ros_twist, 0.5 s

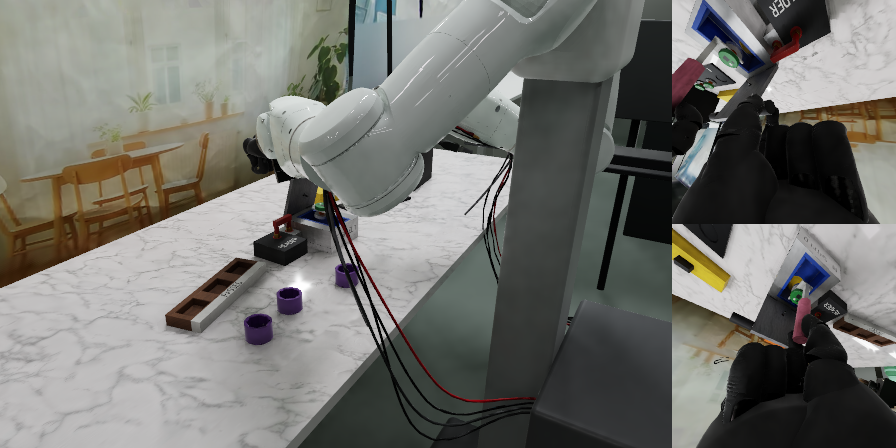R 419 14 177, 17 37 -91, -99 4 -16, 16, tips 8 -122 197, 5 -152 195, -9 -122 125, 3 -126 100, 12 -121 79. L 494 78 166, -2 -65 -76, 100 -4 0, 14, tips -14 130 215, -13 150 195, -22 125 120, -8 126 111, 4 126 102. Camera -162 904 496, 50 -77 -39, -84 -54 -1

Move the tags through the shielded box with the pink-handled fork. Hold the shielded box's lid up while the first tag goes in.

right_twist: {linear: {x: 0.044, y: -0.003, z: -0.062}, angular: {x: 0.00, y: 0.00, z: 0.00}}
right_gripper: {position: 0.001}
right_thumb: {thumb_x: 0.000, thumb_y: 0.000, thumb_z: 0.000}
right_index: {index_x: 0.000, index_y: 0.000, index_z: 0.000}
right_middle: {middle_x: 0.000, middle_y: 0.000, middle_z: 0.000}
right_ring: {ring_x: 0.000, ring_y: 0.000, ring_z: 0.000}
right_little: {little_x: 0.000, little_y: 0.000, little_z: 0.000}
left_twist: {linear: {x: 0.000, y: 0.000, z: 0.000}, angular: {x: 0.00, y: 0.00, z: 0.00}}
left_gripper: {position: 0.004}
left_thumb: {thumb_x: 0.000, thumb_y: 0.000, thumb_z: 0.000}
left_index: {index_x: 0.000, index_y: 0.000, index_z: 0.000}
left_middle: {middle_x: 0.000, middle_y: 0.000, middle_z: 0.000}
left_ring: {ring_x: 0.000, ring_y: 0.000, ring_z: 0.000}
left_little: {little_x: 0.000, little_y: 0.000, little_z: 0.000}
